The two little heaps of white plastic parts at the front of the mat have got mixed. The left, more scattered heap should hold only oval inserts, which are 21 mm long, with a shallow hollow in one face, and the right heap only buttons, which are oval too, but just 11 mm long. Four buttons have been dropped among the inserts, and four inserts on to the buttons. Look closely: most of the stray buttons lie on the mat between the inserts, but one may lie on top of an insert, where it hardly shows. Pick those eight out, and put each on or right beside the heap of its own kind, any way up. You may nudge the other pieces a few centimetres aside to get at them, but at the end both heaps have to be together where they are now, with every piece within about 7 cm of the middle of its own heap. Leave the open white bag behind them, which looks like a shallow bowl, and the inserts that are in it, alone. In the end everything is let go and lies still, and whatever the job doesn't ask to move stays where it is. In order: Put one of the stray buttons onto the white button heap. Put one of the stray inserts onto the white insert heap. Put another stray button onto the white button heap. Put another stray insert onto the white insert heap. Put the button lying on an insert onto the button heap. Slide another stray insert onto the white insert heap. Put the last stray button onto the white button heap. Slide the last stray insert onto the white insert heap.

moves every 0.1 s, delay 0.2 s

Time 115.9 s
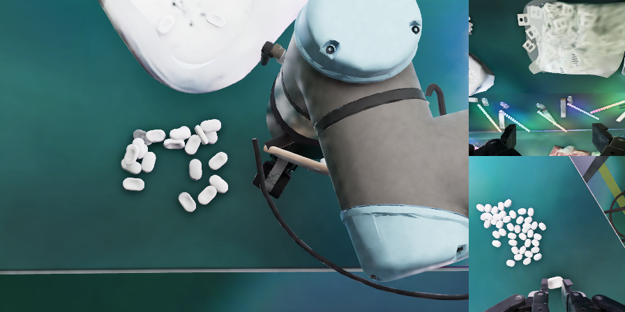C574 R527691303500600500447500415020 L418595321500588547400501500087

R477499498
R476499497
R476500497
R475500497
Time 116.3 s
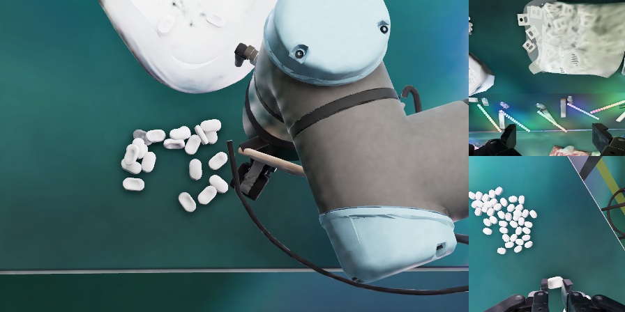C574 R523691302500600500447500415020 L418595321500588547400501500087

R475500497
R479500497
R479499497
R479499497
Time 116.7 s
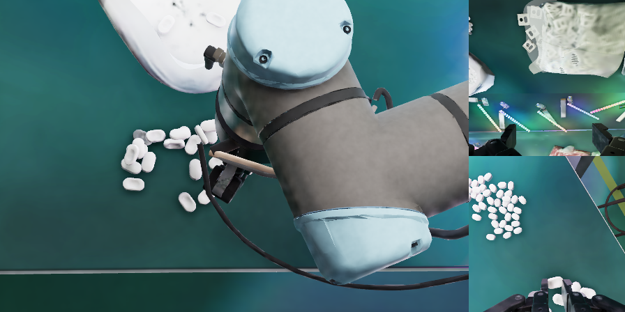C574 R516691302500600500447500415020 L418595321500588547400501500087

R479499497
R479499497
R480500498
R481500498
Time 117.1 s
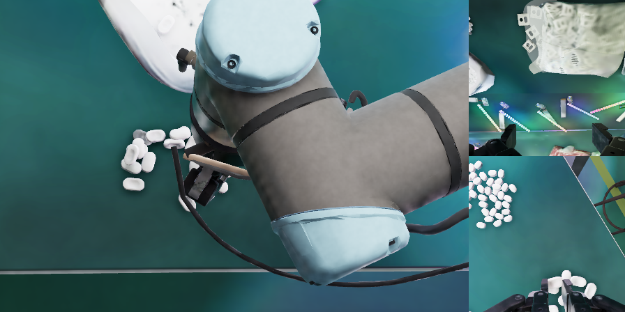C574 R512691301500600500447500415020 L418595321500588547400501500087

R482500498
R484500498
R486499499
R487499499
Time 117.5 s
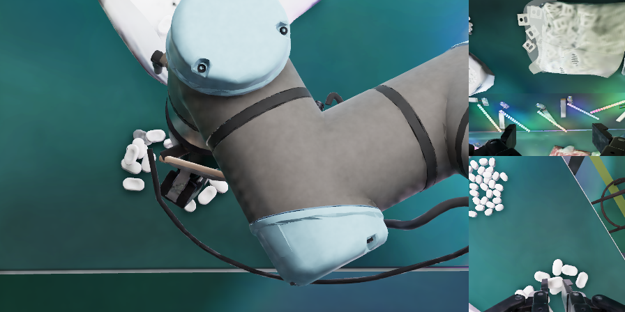C574 R507691300500600500447500415020 L418595321500588547400501500087

R489499499
R491499499
R492500499
R493501500
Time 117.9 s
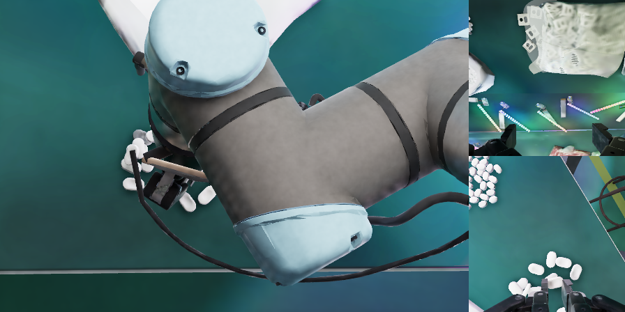C574 R504691300500600500447500415020 L418595321500588547400501500087

R493502500
R493502500
R494502500
R494502500
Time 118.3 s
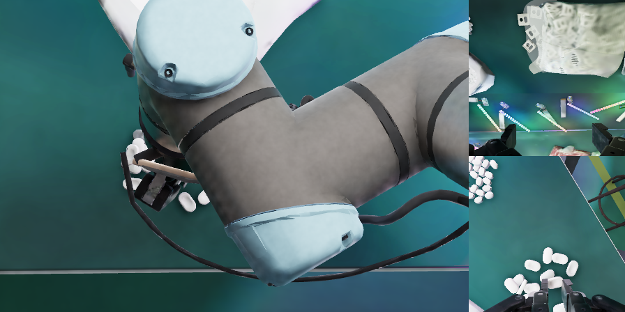C574 R502692300500600500447500415020 L418595321500588547400501500087

R495502501
R495501501
R496501501
R497501501
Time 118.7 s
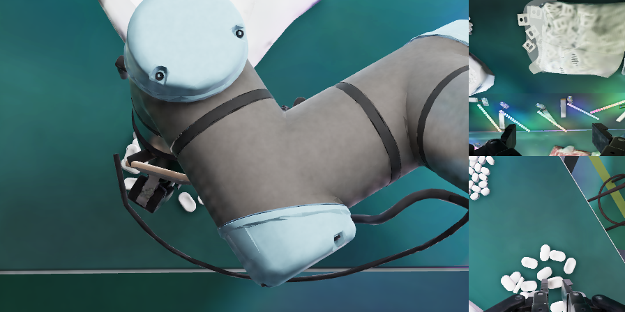C574 R501692300500600500447500415020 L418595321500588547400501500087

R498502501
R498502501
R498503501
R498503501
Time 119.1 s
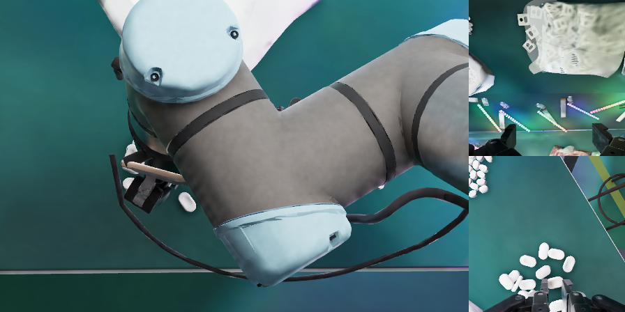C574 R500693300500600500447500415020 L418595321500588547400501500087

R498503501
R498504501
R498503501
R499502501
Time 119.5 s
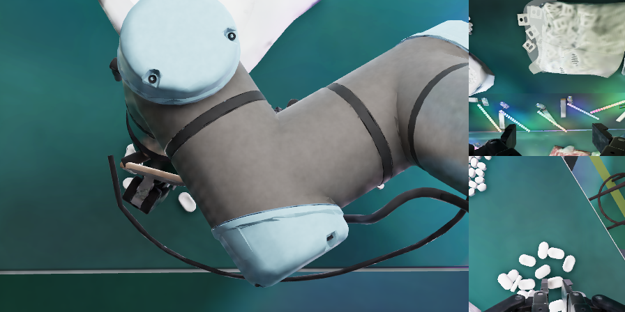C574 R500694300500600500447500415020 L418595321500588547400501500087

R499502501
R500501501500500500514
R500501500500500500506
R500500500500500500506
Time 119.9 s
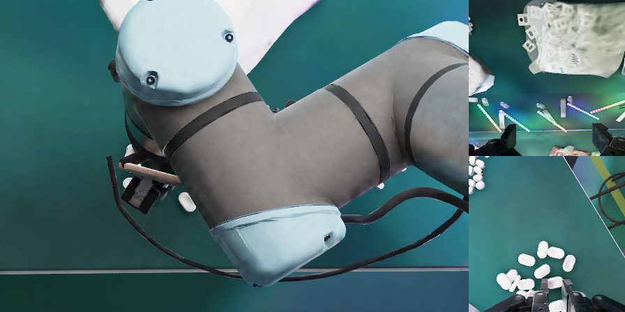C574 R500694300500600500447500415020 L418595321500588547400501500087

R500500500500500500506
hold
hold
hold
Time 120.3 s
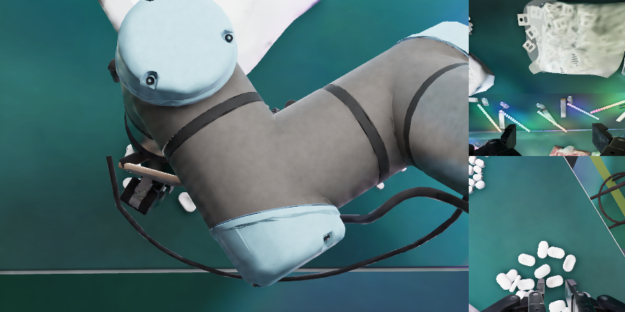C574 R500694300500600500447500415027 L418595321500588547400501500087

hold
R500485500
R500470500
R508451505500508500500
R517437511500516500500
R525428515500524500500
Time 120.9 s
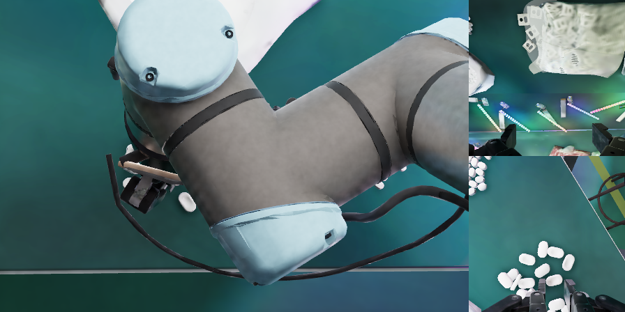C574 R500692300500600500447500415026 L418595321500588547400501500087

R531422518500529500500
R539426522501531500540
R545432526501533500540
R551437529501533500540
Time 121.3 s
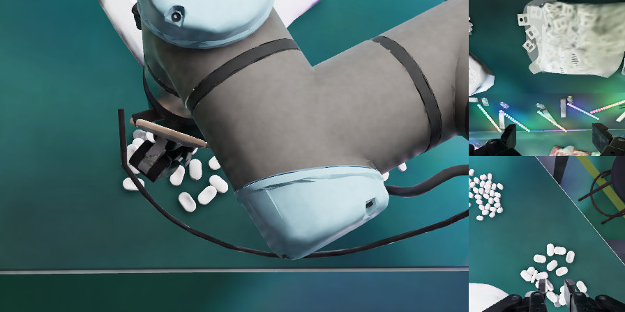C574 R505676303500600500434500425026 L418595321500588547400501500087

R554441531500533500540
R555443532500533500540
R556444532500533500536
R543458524500526500523
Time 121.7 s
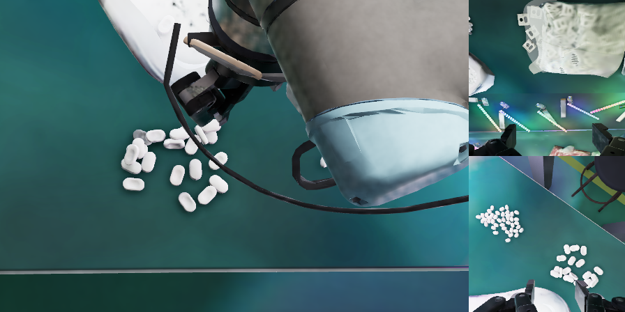C574 R516660309500600500416500446059 L418595321500588547400501500087

R530471516500518500522
R517483509500510500514
R509491504500505500500
R504495502
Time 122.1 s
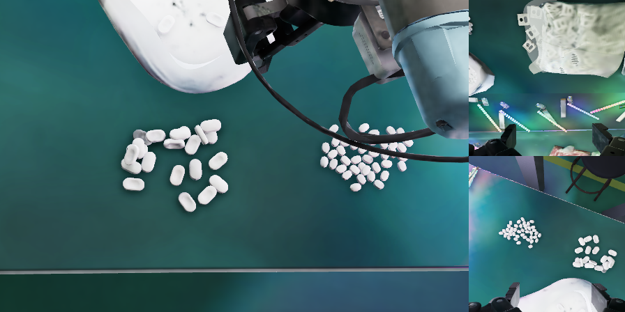C574 R528649315500600500406500467088 L418595321500588547400501500087

R502497501
hold
hold
hold
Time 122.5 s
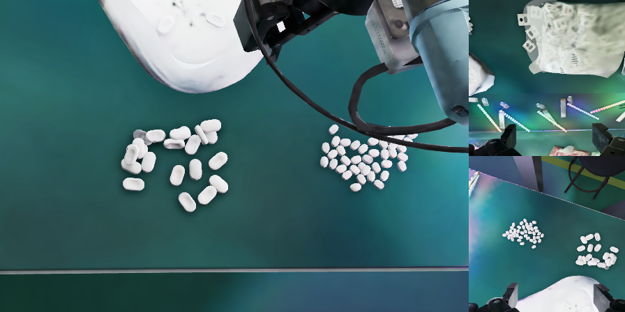C574 R529648316500600500405500469088 L418595321500588547400501500087

hold
hold
hold
hold
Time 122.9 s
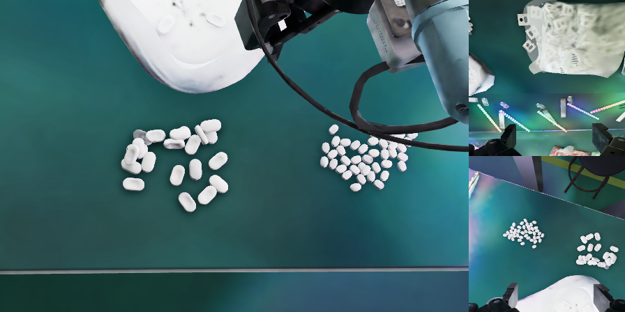C574 R529648316500600500405500469088 L418595321500588547400501500087

hold
hold
hold
hold
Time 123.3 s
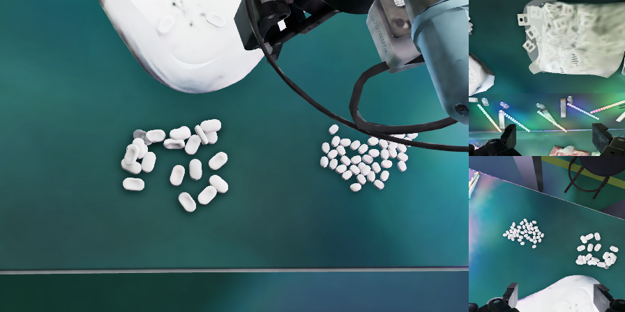C574 R529648316500600500405500469088 L418595321500588547400501500087

hold
hold
hold
hold
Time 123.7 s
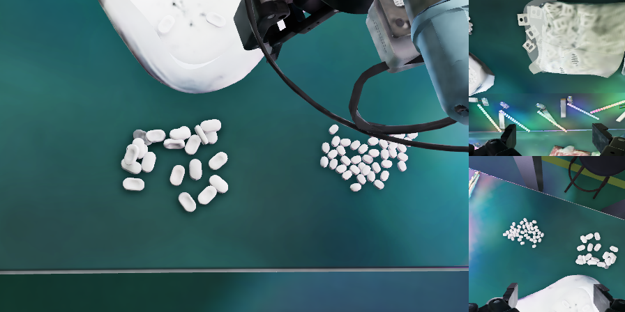C574 R529648316500600500405500469088 L418595321500588547400501500087

done
